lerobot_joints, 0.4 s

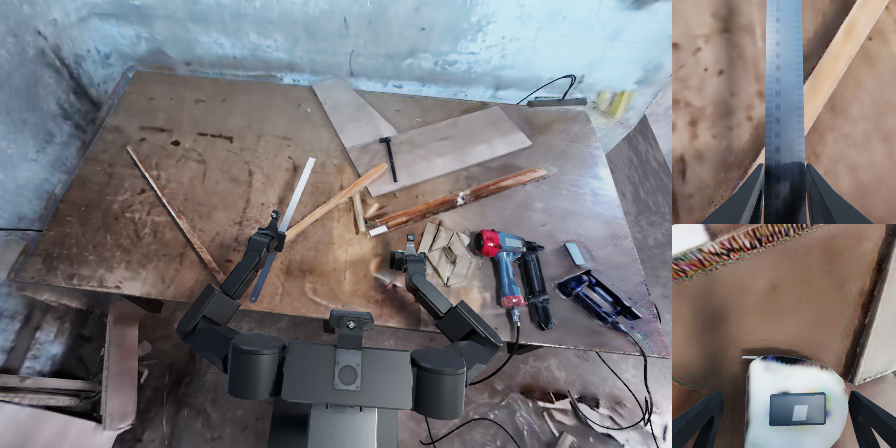R joints -28 35 50 -97 -42 -42 56, 479 -209 33, 56 3 -83, 6 -100 1, 83. L joints 24 -40 -30 100 44 16 -64, 487 273 107, 59 -14 -79, -22 -98 1, 27. Camera -82 29 1271, 48 3 -88, 9 -100 2
{"right_j1.pos": -27.7, "right_j2.pos": 34.6, "right_j3.pos": 50.3, "right_j4.pos": -97.1, "right_j5.pos": -42.4, "right_j6.pos": -41.9, "right_j7.pos": 56.0, "right_grip.pos": 83, "left_j1.pos": 24.2, "left_j2.pos": -39.7, "left_j3.pos": -30.0, "left_j4.pos": 100.4, "left_j5.pos": 43.9, "left_j6.pos": 16.2, "left_j7.pos": -63.7, "left_grip.pos": 27}

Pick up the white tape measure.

{"right_j1.pos": -27.7, "right_j2.pos": 34.8, "right_j3.pos": 50.2, "right_j4.pos": -96.4, "right_j5.pos": -42.7, "right_j6.pos": -41.9, "right_j7.pos": 56.2, "right_grip.pos": 42, "left_j1.pos": 38.8, "left_j2.pos": -39.0, "left_j3.pos": -30.8, "left_j4.pos": 71.1, "left_j5.pos": 47.3, "left_j6.pos": 0.2, "left_j7.pos": -60.1, "left_grip.pos": 0}
